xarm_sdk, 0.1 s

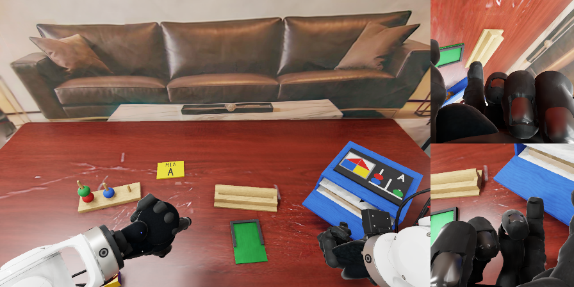R 433 -311 134, 84 -52 -18, -21 -60 77, 30, tips -55 -135 167, -27 -169 162, -30 -151 102, -14 -149 95, -3 -130 70. L 408 86 127, 22 -25 -94, 77 -55 33, 40, tips -33 131 203, -15 171 193, -1 133 118, 2 131 100, 14 126 83. Camera 165 -9 616, 73 1 -68, 1 -100 0
right.set_servo_cartesian([432.5, -310.9, 133.8, 103.0, -38.0, 50.2])
right.set_gripper_position(262)
right.move_thumb(-54.6, -134.9, 167.5)
right.move_index(-26.8, -169.2, 161.9)
right.move_middle(-30.3, -150.8, 101.7)
right.move_ring(-13.8, -149.2, 95.2)
right.move_little(-2.6, -130.1, 69.5)
left.set_servo_cartesian([407.8, 85.6, 127.3, 160.7, 4.1, 53.2])
left.set_gripper_position(365)
left.move_thumb(-32.7, 130.8, 202.8)
left.move_index(-14.8, 171.2, 193.1)
left.move_middle(-0.8, 133.3, 118.0)
left.move_ring(2.2, 131.3, 99.6)
left.move_little(14.2, 126.0, 83.4)

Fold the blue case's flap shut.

right.set_servo_cartesian([422.4, -307.8, 122.8, 109.0, -45.4, 42.7])
right.move_ring(-13.9, -149.2, 95.1)
left.set_servo_cartesian([408.0, 85.6, 127.4, 160.7, 4.2, 53.3])
left.set_gripper_position(362)
left.move_thumb(-32.7, 130.4, 202.9)
left.move_index(-15.0, 171.6, 193.3)
left.move_middle(-0.9, 133.3, 117.9)
left.move_little(14.3, 125.9, 83.5)
